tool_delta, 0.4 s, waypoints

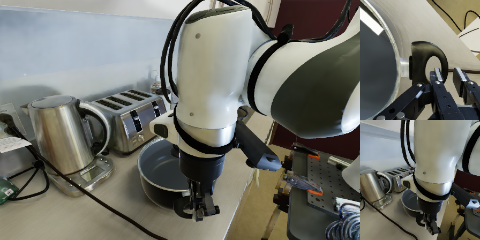R 41 324 229, 0 100 0, 19 0 -98, 21. Camera 450, 1 46 89, 100 -3 0

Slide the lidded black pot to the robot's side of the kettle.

R528482432500500500544
